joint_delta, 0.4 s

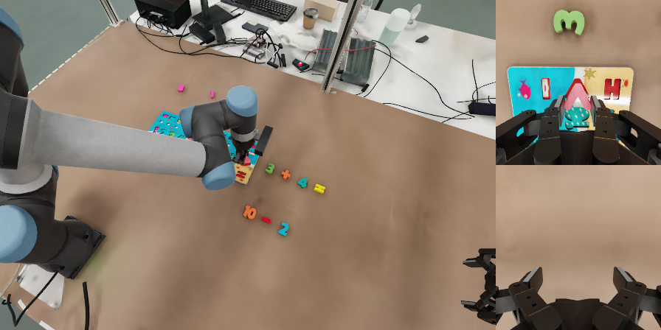R joints -190 -103 130 -118 -90 79, 373 -463 159, 0 1 -100, -100 -1 0, 85. L joints -228 -61 103 -132 -90 38, 500 184 49, 0 1 -100, -100 -7 0, 30. Camera 156 -2 760, 40 20 -89, 44 -90 0

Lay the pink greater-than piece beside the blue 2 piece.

R500500500500500500501 L500497498502500500470
